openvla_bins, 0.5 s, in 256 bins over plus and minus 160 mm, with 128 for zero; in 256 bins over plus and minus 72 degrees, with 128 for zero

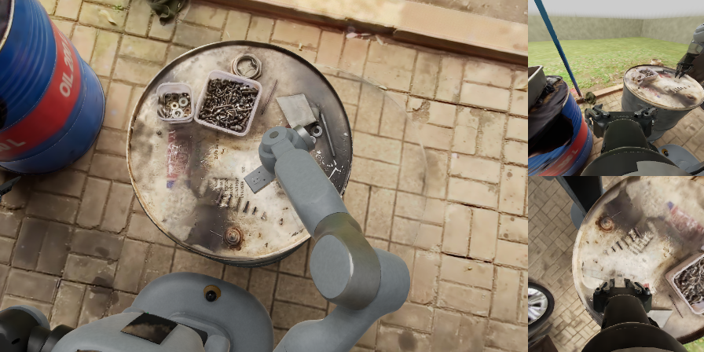R 41 15 1309, 0 19 98, -57 -81 16, 27. L -580 -31 1172, 53 -51 68, 77 62 -14, 102. Camera 1327, 0 -19 -98

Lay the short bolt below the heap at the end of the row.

128 128 132 129 129 132 66 128 128 128 128 128 128 255
